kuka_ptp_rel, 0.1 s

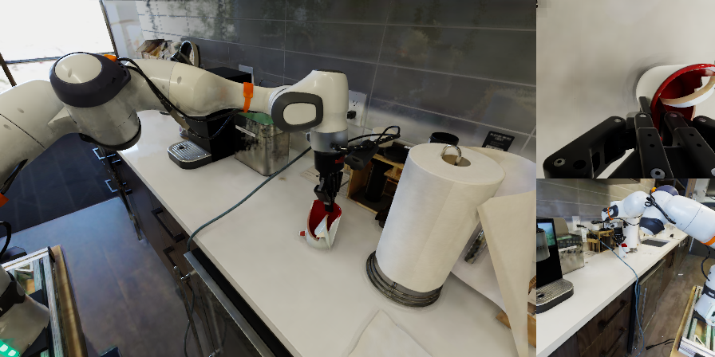R joints -160 -66 113 -66 50 106 -143, 722 -256 293, -2 -19 -98, -96 -26 7, 9. Camera 244 -578 749, 53 65 -55, 77 -63 0

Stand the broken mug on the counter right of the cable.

PTP_REL {A1 0.32, A2 -0.46, A3 -0.94, A4 -0.16, A5 1.23, A6 -0.40, A7 -0.49}
GRIP(38.3)
